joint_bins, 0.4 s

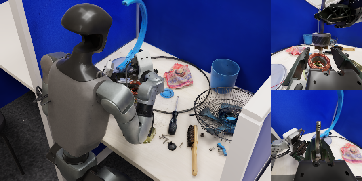R joints -31 -6 4 -42 -1 58 61, 259 26 202, 36 91 -18, 93 -37 -1, 8. L joints 3 1 2 -17 -7 -5 -53, 252 27 127, 64 -76 13, -77 -64 0, 58. Camera -477 -667 992, 54 50 -67, 68 -73 0

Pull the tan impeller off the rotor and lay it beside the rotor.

129 128 128 127 127 129 127 0 125 127 126 130 130 128 130 175
